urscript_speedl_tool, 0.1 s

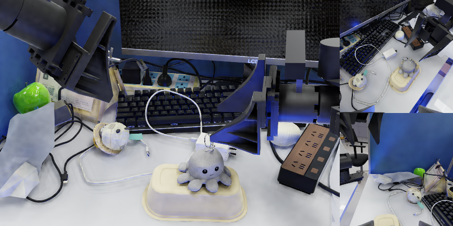R 83 376 572, -96 10 24, 23 -12 97, 74. L -108 275 513, 63 63 46, 59 0 -81, 74. Camera 541, 0 53 85, 100 0 0

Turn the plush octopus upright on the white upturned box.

speedl(in_tool([0.021, 0.003, -0.035, -0.03, -0.13, 0.02]), a=5) # right
rq_move(1) # right
speedl(in_tool([0.000, 0.000, 0.000, 0.00, 0.00, 0.00]), a=5) # left
rq_move(0) # left
